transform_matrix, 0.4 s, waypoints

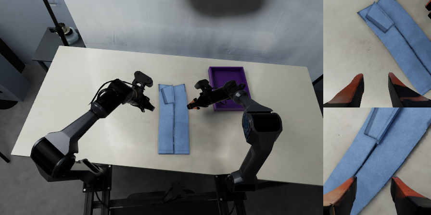R 364 -121 90, 3 62 -78, 58 -65 -49, 50. L 299 116 217, 36 -20 -91, -52 -86 -1, 35. Camera -104 21 952, 46 1 -89, 7 -100 2
right matrix: 0.811 0.584 0.033 0.364 0.442 -0.649 0.620 -0.121 0.383 -0.488 -0.784 0.090; gripper: 0.050
left matrix: 0.777 -0.516 0.359 0.299 -0.475 -0.856 -0.203 0.116 0.413 -0.013 -0.911 0.217; gripper: 0.035

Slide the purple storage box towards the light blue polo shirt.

right matrix: 0.503 0.864 -0.012 0.373 0.795 -0.457 0.398 -0.201 0.338 -0.210 -0.917 0.074
left matrix: 0.773 -0.520 0.363 0.300 -0.477 -0.854 -0.208 0.114 0.418 -0.013 -0.908 0.217; gripper: 0.036
